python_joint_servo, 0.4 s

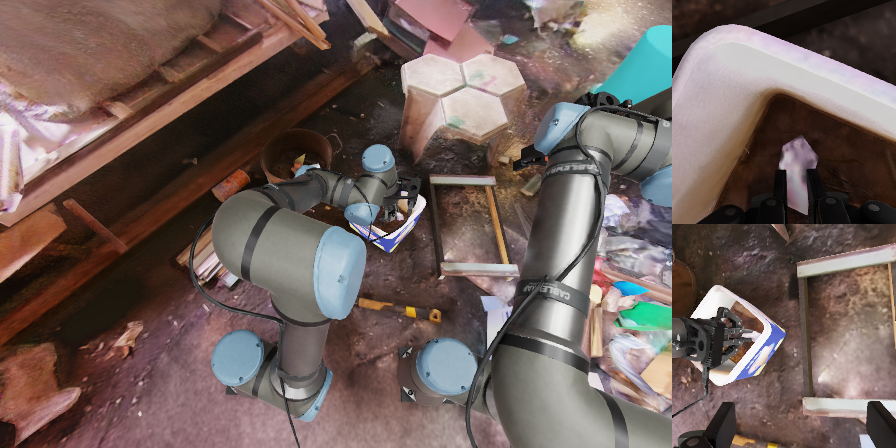R joints -111 -76 -95 -93 113 -16, 377 -398 412, 26 31 -91, -2 -94 -33, 87. L joints -111 -109 -113 -37 76 83, 468 -159 71, 7 -30 -95, -96 23 -14, 16. Camera -106 18 1016, 49 1 -87, 4 -100 1
right.servo_j([-1.930, -1.324, -1.653, -1.617, 1.979, -0.274])
right.gripper.move(0.087)
left.servo_j([-1.931, -1.899, -1.974, -0.652, 1.333, 1.442])
left.gripper.move(0.016)

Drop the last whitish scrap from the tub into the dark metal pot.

left.servo_j([-1.884, -1.726, -1.929, -0.880, 1.324, 1.490])
left.gripper.move(0.000)
